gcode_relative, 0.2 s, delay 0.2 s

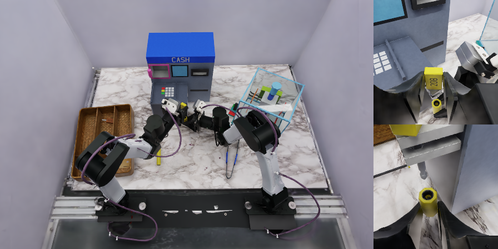R 386 38 51, 39 91 -12, 92 -40 -2, 20. L 381 48 181, 84 -54 6, -54 -84 1, 24. Camera -160 21 979, 49 1 -87, 0 -100 -1

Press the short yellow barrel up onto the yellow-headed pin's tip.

T1 G91 G1 X0.8 Y0.6 Z0.7 A0.1 B0.1 C0.0 S0.0
T2 G91 G1 X0.0 Y0.0 Z0.0 A0.0 B0.0 C0.0 S18.7
